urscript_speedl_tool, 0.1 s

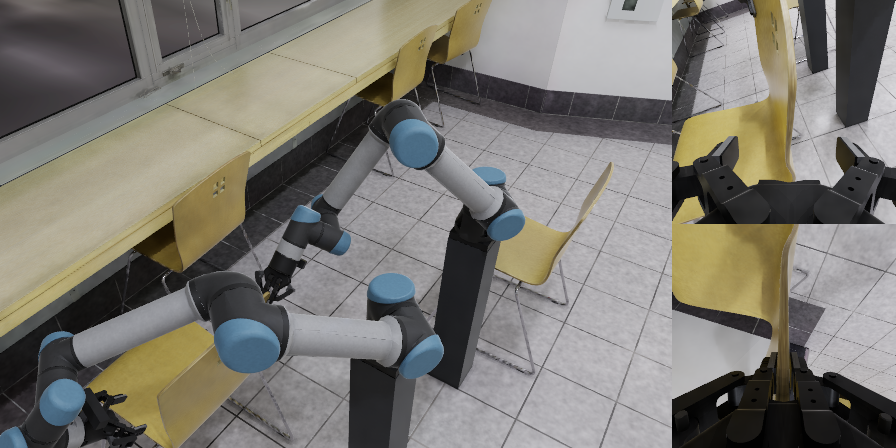R -206 1223 1177, -43 74 -52, 88 23 -41, 11. L -480 1206 804, 51 56 65, 66 23 -72, 85. Camera 1249, 0 62 78, 100 0 0

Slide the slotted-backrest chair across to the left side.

speedl(in_tool([0.000, 0.000, 0.000, 0.00, 0.00, 0.00]), a=5) # right
rq_move(255) # right
speedl(in_tool([-0.014, -0.001, 0.016, -0.01, 0.05, -0.01]), a=5) # left
rq_move(0) # left
